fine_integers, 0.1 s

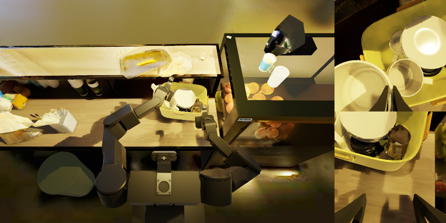R 447 -216 193, 64 9 -76, 14 -99 0, 59. L 597 4 256, 57 -13 -81, -43 -89 -16, 5. Camera -122 -27 1280, 50 2 -87, 1 -100 -2
44697,-21552,19250,-28956,-2124,-10688,5878,59721,422,25583,-28787,7418,-9601,544

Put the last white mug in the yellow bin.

44692,-21553,19243,-28958,-2126,-10685,6004,60181,-7642,24507,-28575,9964,-9646,0
